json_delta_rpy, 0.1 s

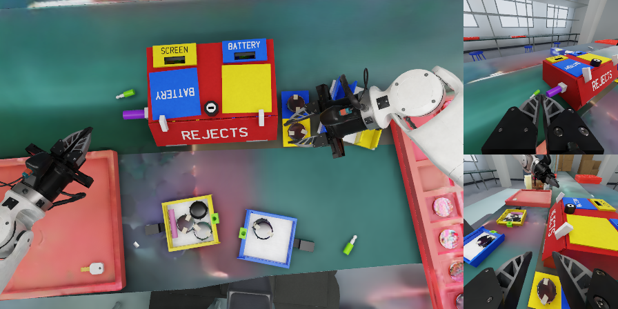R 416 -91 111, -19 81 -55, 97 22 0, 37. L 414 347 127, 80 -45 -41, -49 -87 0, 0. Camera 301 -1 868, 9 5 -99, 0 -100 -5

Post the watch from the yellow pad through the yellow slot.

{"right": {"position": {"x": 6.2, "y": -15.1, "z": -8.9}, "rotation": {"roll": -1.2, "pitch": 0.0, "yaw": -0.8}, "grip": 0.46}}
